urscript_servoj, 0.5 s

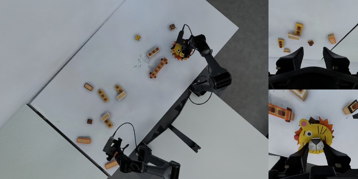R joints -30 83 -58 4 64 -52, 246 -416 91, 5 0 -100, 39 -92 2, 45. L joints 30 48 -41 -16 53 27, 212 369 167, 55 11 -83, -19 98 0, 50. Camera 284 52 1340, 3 -3 -100, -75 -66 0
servoj([-0.5194, 1.4485, -1.0202, 0.0745, 1.1192, -0.9091]) # right
rq_move(140) # right
servoj([0.5285, 0.8404, -0.7094, -0.2773, 0.9275, 0.4628]) # left
rq_move(127) # left

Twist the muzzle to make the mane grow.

servoj([-0.5348, 1.4837, -1.0446, 0.0860, 1.1444, -1.1361]) # right
rq_move(255) # right
